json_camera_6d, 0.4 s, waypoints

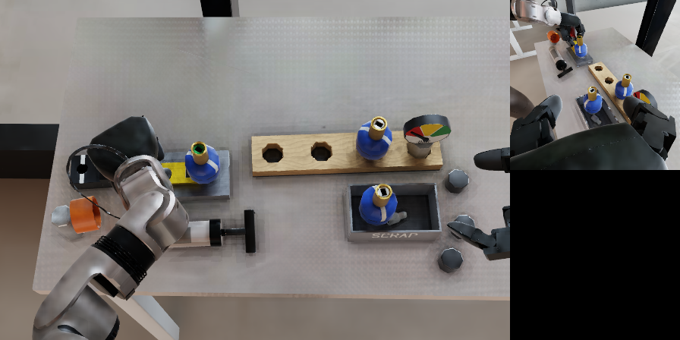R 241 24 720, -80 -20 56, 44 -83 34, 74, tips -16 38 130, -18 123 127, -47 42 59. L -134 -6 895, 23 30 92, -33 -87 37, 14, tips 5 74 122, 6 95 129, 45 42 56. Camera 865, -3 -39 -92
{"right": {"position": [0.241, 0.024, 0.720], "rotation": [-0.398, -0.517, -0.758, 0.443, -0.832, 0.335], "gripper": 0.074, "thumb": [-0.016, 0.038, 0.130], "index": [-0.018, 0.123, 0.127], "middle": [-0.047, 0.042, 0.059]}, "left": {"position": [-0.134, -0.006, 0.895], "rotation": [-0.916, 0.387, 0.104, -0.326, -0.870, 0.370], "gripper": 0.014, "thumb": [0.005, 0.074, 0.122], "index": [0.006, 0.095, 0.129], "middle": [0.045, 0.042, 0.056]}}

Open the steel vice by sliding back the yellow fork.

{"right": {"position": [0.241, 0.024, 0.720], "rotation": [-0.397, -0.517, -0.758, 0.443, -0.832, 0.335], "gripper": 0.078, "thumb": [-0.016, 0.039, 0.130], "index": [-0.018, 0.122, 0.127], "middle": [-0.047, 0.042, 0.059]}, "left": {"position": [-0.148, -0.003, 0.896], "rotation": [-0.909, 0.403, 0.105, -0.337, -0.859, 0.385], "gripper": 0.009, "thumb": [0.005, 0.074, 0.122], "index": [0.006, 0.095, 0.129], "middle": [0.045, 0.042, 0.056]}}
